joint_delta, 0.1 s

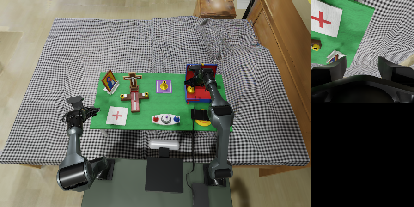R joints 8 136 -115 3 56 -6, 546 -214 364, 34 7 -94, -21 98 0, 28. L joints 20 68 -42 2 39 -1, 263 397 459, 49 18 -85, -34 94 0, 61. Camera -138 21 1347, 47 1 -88, 5 -100 2

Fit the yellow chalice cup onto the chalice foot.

R502521498500485500499 L500500500500500500501
